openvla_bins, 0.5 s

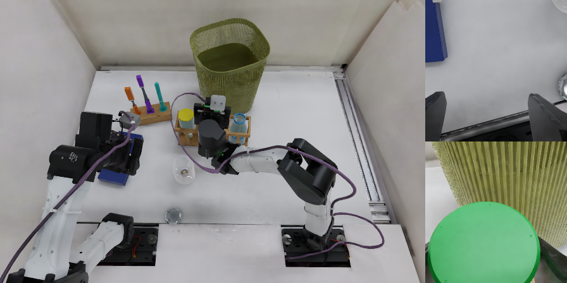R 1 -116 916, 9 -87 49, 99 10 0, 60. L -246 57 794, 17 -7 98, 95 26 -15, 55. Camera 940, -1 -50 -87

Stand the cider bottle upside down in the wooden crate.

128 131 132 128 128 128 125 128 128 128 128 128 128 155
